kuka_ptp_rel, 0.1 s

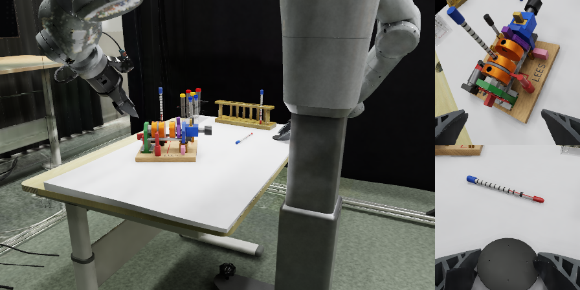R joints -129 -58 112 -58 29 -34 52, 178 -453 6, 80 35 -49, 40 -92 0, 51. L joints 22 -65 -1 -60 -15 -22 -54, 479 -26 167, -7 -67 -73, -76 51 -40, 65. Camera -139 736 389, 41 -85 -32, -90 -43 0

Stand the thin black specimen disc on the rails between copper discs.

R: PTP_REL {A1 -1.11, A2 0.03, A3 0.53, A4 -1.59, A5 0.19, A6 0.74, A7 -0.24}
R: GRIP(44.4)
L: GRIP(66.4)
